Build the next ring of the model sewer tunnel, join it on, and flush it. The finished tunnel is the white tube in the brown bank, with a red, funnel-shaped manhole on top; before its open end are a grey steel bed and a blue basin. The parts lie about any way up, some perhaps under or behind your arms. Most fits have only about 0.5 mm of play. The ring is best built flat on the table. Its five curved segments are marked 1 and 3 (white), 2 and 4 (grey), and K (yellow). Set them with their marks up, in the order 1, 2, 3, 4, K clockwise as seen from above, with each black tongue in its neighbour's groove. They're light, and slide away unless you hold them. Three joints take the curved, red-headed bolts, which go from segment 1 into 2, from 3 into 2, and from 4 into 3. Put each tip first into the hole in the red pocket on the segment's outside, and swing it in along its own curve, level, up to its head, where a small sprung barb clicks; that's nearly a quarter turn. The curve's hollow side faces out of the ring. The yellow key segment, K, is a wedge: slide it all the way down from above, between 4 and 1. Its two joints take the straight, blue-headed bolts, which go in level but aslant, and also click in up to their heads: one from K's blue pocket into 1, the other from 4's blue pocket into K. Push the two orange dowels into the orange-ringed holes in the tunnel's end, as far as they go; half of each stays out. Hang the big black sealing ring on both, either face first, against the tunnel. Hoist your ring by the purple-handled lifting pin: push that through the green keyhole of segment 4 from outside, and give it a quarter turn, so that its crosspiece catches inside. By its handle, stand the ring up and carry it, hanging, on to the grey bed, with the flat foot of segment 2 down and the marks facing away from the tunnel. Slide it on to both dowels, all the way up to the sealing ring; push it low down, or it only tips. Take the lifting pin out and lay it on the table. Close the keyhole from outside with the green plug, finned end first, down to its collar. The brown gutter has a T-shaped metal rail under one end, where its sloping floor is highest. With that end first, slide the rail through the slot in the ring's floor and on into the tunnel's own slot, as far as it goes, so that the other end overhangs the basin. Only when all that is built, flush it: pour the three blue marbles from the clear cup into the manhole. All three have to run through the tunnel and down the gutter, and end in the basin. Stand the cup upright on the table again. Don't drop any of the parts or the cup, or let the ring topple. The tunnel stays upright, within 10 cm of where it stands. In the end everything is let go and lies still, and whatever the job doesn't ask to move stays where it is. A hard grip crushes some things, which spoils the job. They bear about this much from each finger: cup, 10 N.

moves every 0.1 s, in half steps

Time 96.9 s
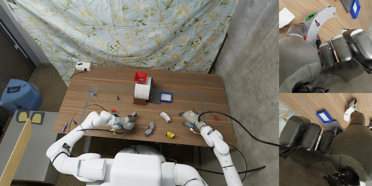C557 R581787377494597525521526406049e618743244 L483816385507571570599504486021e388751308

L510524499
L504520502
L502516502
L504516500
L504516500
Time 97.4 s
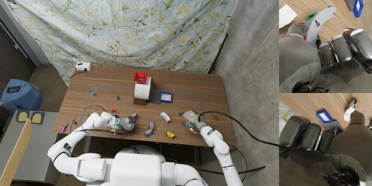C557 R581787377494597525521526406049e618743244 L483820385508571570599504485021e388752308

L504516500
L502514500
L502510500
L504504500
hold
